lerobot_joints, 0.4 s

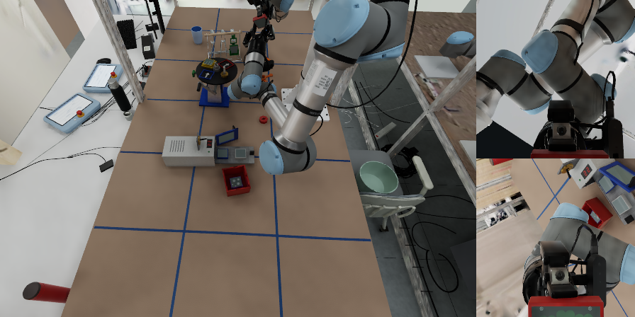R joints 33 -53 128 -53 117 133, 297 36 516, 5 90 -42, -52 -34 -78, 56. L joints -33 -121 -100 -211 -109 119, 302 53 507, -13 -94 31, 86 -26 -45, 56. Camera 377 1107 1048, 1 -55 -83, -100 -3 1
{"right_j1.pos": 33.0, "right_j2.pos": -53.4, "right_j3.pos": 127.9, "right_j4.pos": -53.4, "right_j5.pos": 117.0, "right_j6.pos": 132.6, "right_grip.pos": 64, "left_j1.pos": -33.4, "left_j2.pos": -120.7, "left_j3.pos": -100.0, "left_j4.pos": -211.0, "left_j5.pos": -109.4, "left_j6.pos": 119.5, "left_grip.pos": 64}

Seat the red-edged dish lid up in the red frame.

{"right_j1.pos": 33.0, "right_j2.pos": -53.4, "right_j3.pos": 127.9, "right_j4.pos": -53.3, "right_j5.pos": 117.0, "right_j6.pos": 132.6, "right_grip.pos": 19, "left_j1.pos": -33.4, "left_j2.pos": -120.7, "left_j3.pos": -100.0, "left_j4.pos": -211.0, "left_j5.pos": -109.4, "left_j6.pos": 119.5, "left_grip.pos": 82}
